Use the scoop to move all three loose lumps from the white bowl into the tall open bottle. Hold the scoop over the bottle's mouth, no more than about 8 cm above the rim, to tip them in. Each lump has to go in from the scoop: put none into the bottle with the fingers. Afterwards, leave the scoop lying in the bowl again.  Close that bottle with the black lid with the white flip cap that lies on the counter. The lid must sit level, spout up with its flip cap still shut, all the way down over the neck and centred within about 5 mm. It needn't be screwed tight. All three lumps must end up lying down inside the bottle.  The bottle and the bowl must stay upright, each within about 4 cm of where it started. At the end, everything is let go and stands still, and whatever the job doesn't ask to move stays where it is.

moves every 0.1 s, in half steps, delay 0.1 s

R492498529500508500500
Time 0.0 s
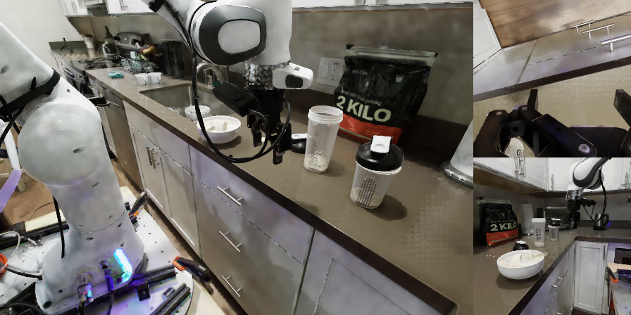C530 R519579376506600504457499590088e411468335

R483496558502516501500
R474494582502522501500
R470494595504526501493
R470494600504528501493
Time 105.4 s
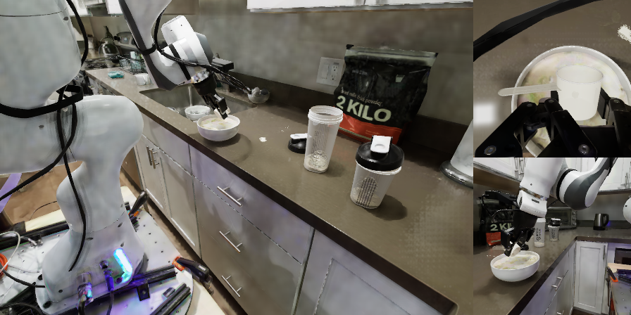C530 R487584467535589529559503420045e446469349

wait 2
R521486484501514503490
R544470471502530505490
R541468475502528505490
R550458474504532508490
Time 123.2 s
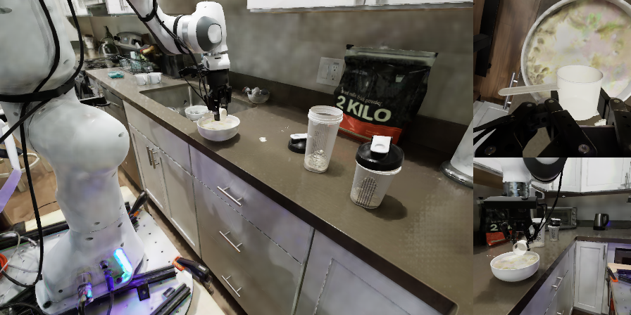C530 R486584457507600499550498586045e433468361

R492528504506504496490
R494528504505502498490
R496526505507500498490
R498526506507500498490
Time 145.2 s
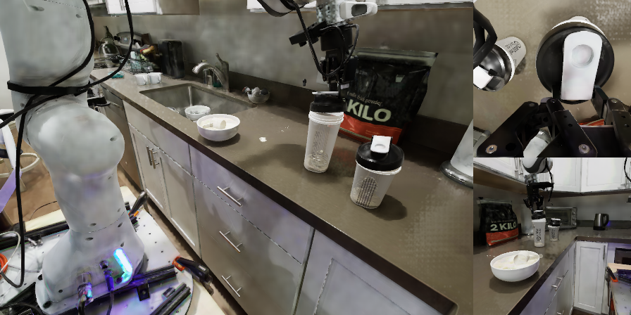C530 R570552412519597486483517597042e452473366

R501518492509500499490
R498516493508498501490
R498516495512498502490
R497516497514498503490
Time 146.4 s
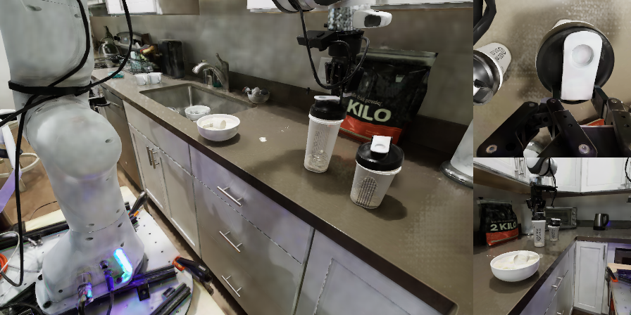C530 R571555411512599501483501598042e453473365

R496508501
R496508501
R496508501
R496508501
R496508501
R494508500
R494504500
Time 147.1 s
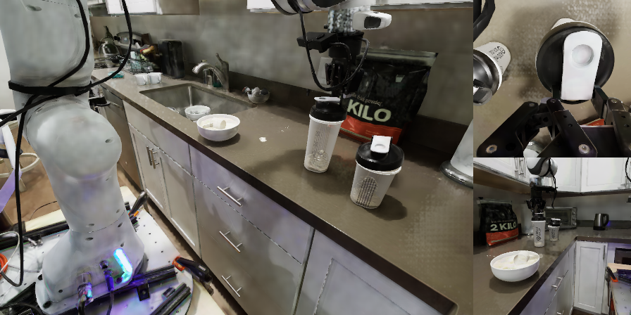C530 R571556411512599501483501598042e453473365

R492498499
R492496499
R494494500
R492494499
R492498499
R492500499
R492502499
R492506499
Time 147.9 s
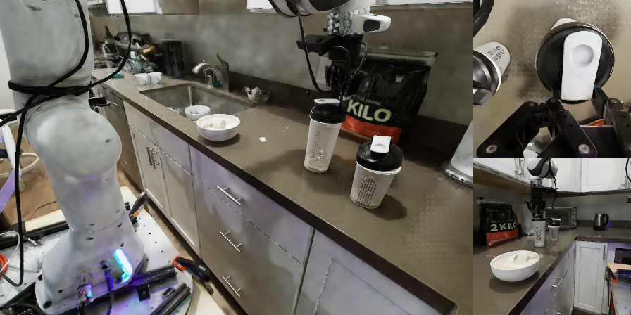C530 R571557411513599502483501598042e453473365

R492504499
R492504499
R492502499502500501522
R494502500502500501522
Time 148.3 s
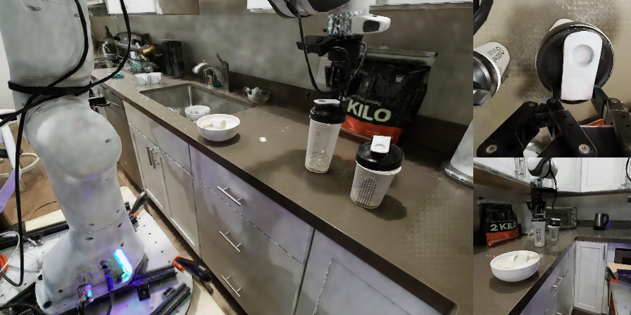C530 R571557411513599502483500598042e453473364

R494502500502500501522
R494502500500500500515
R494500498500500500506
R494500498
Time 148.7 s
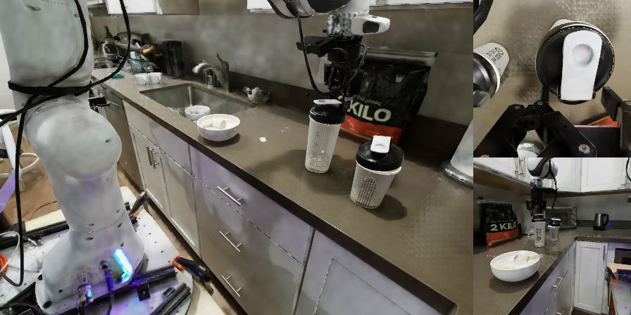C530 R571558411513599502483500599064e453473364

R494498498
R494498500
R494498500
R494498498
R494498498
R494498498
R492482499500500500507
R490466498500500500507
R481442493500500500512
R472424488499500502507
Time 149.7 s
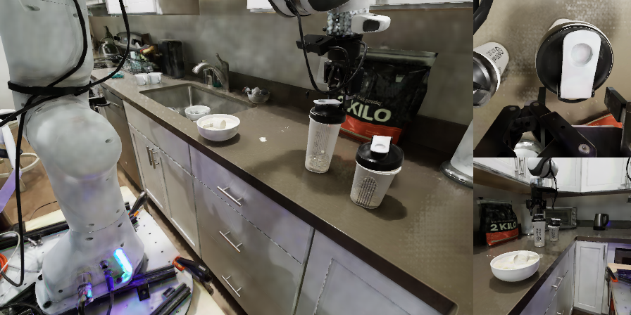C530 R571556411513599503483499599072e452472363

R450412469497500503516
R433408450495500502510
R442434455495500502508
R455462467
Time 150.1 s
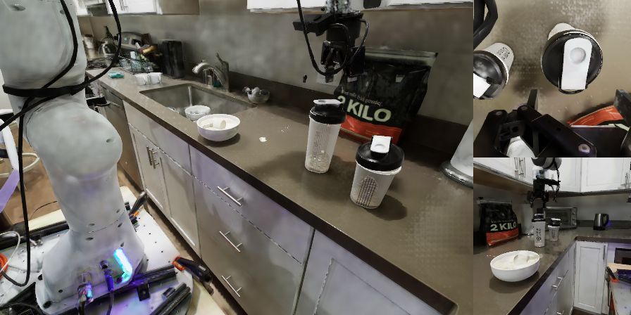C530 R566545408514599505481498598088e448470359

R469490480495504502500
R479504486492504504500
R486506491492504504500
R488504491493504502500
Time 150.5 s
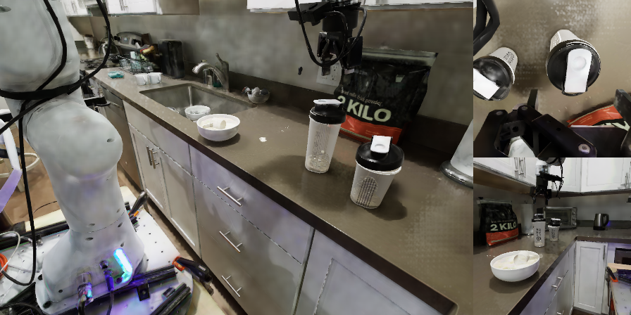C530 R563541406513599506481497598088e444468355

R491500490493504502500
R491500490493504502500
R493498491493504502500
R493498491493504502500
R493498491493504502500
R493498491493504502500
R493498489493504502500
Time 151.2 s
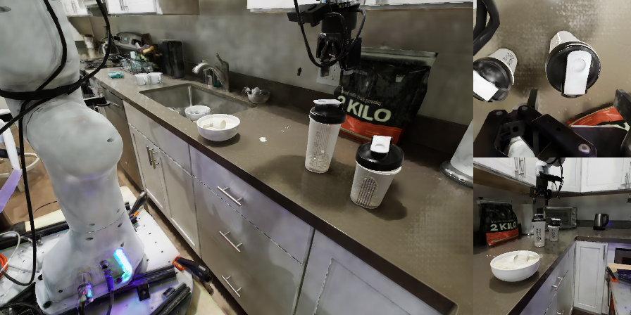C530 R562542406513599505480497598088e444468355

R493498491496506501500
R496496494
R495496496
R495496496
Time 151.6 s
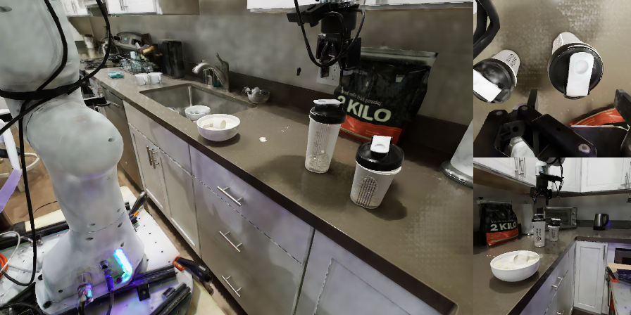C530 R562542406513599504481499598088e444468355

R495496496
R495496496
R495496496
R494496498
R494498498
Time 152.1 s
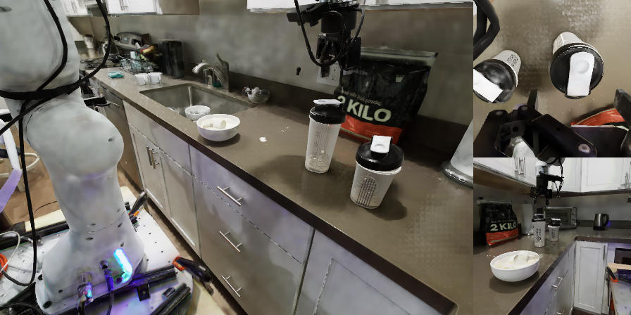C530 R562542405513599503482499598088e444468354

R496498499
hold
hold
hold
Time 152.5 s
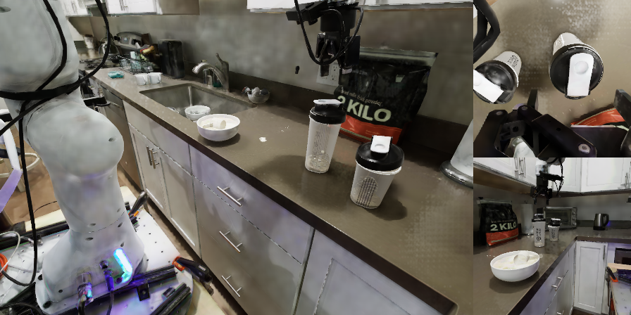C530 R561541405513599503483499599088e444468354

hold
hold
hold
hold
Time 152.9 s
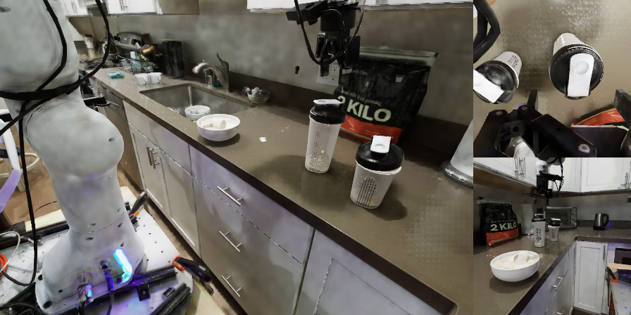C530 R561541405513599503483499599088e444468354

hold
hold
hold
hold
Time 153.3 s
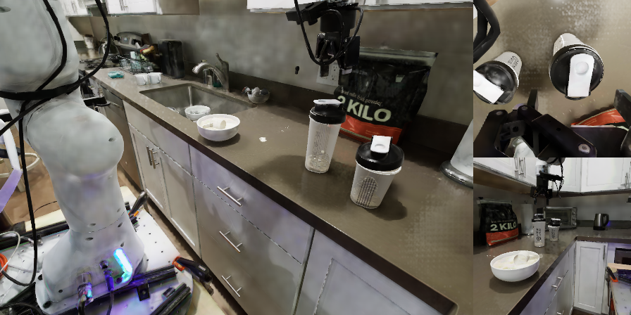C530 R561541405513599503483500599088e444468354

hold
hold
hold
hold
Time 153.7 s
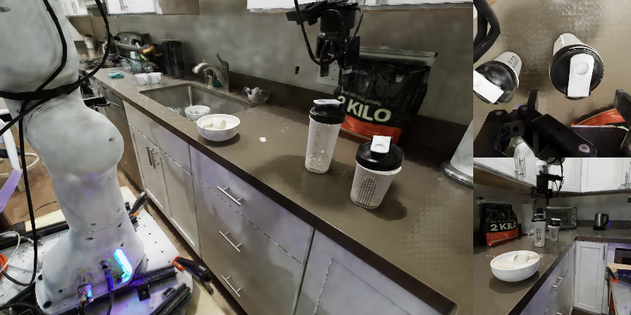C530 R561541405513599503483500599088e444468354

done
